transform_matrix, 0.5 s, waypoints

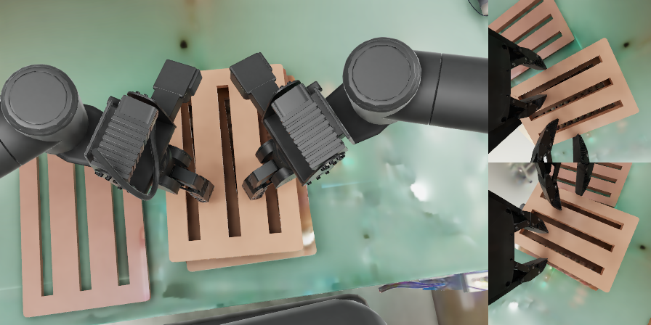R 327 -73 71, 0 13 -99, 40 -91 -12, 67. L 333 77 72, -2 -11 -99, -48 -87 11, 67. Camera 148 -20 873, 25 0 -97, -13 -99 -3
right matrix: 0.917 0.399 -0.004 0.327 0.397 -0.909 0.126 -0.073 0.047 -0.118 -0.992 0.071; gripper: 0.067
left matrix: 0.878 -0.477 -0.025 0.333 -0.477 -0.872 -0.111 0.077 0.031 0.110 -0.993 0.072; gripper: 0.067

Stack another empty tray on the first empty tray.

right matrix: 0.906 0.423 0.004 0.312 0.416 -0.893 0.171 0.004 0.076 -0.153 -0.985 0.083; gripper: 0.064
left matrix: 0.880 -0.473 -0.038 0.316 -0.473 -0.867 -0.158 0.126 0.041 0.157 -0.987 0.082; gripper: 0.065
